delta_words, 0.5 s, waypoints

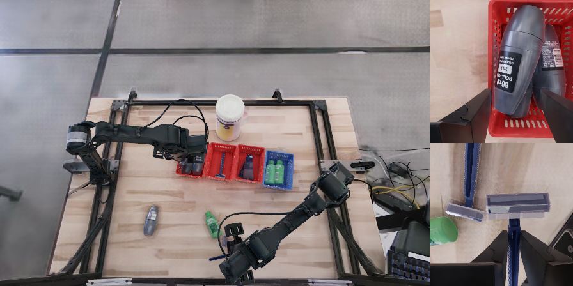R 42 991 17, -34 94 -5, 18 1 -98, 9. L -135 946 369, 3 98 19, 99 0 -15, 39. Camera 1050, -1 91 41, 100 1 0

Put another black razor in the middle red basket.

R up 20 tipaway 0 close 9 L up 9 open 25
